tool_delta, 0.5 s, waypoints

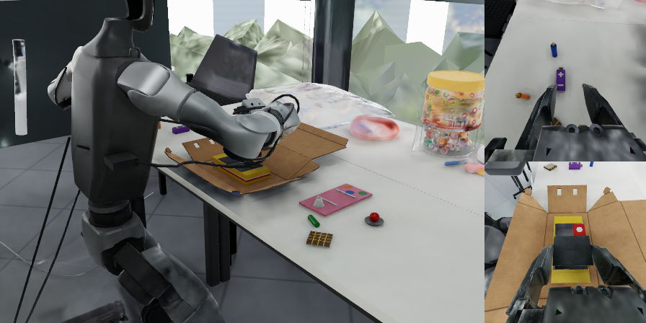R 8 407 1099, -45 61 65, 82 1 57, 56. L -207 416 1409, 63 65 41, 58 -4 -82, 39. Camera 479, 0 37 93, 100 1 0

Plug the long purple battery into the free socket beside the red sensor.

R500500500500500500484 L494490507505500501501
